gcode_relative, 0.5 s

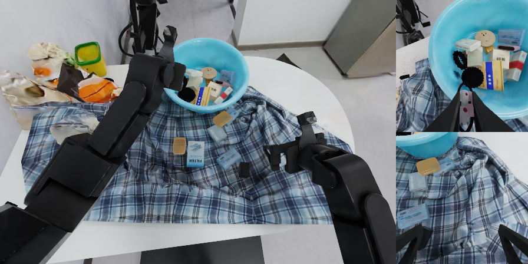R 433 -214 125, 68 19 -71, 27 -96 0, 99. L 625 95 197, 69 -15 -71, -27 -96 -6, 15. Base. Camera 219 24 568, 50 0 -87, 0 -100 0

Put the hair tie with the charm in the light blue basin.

T2 G91 G1 X46.3 Y-37.6 Z-10.3 A0.6 B4.0 C-6.5 S11.9
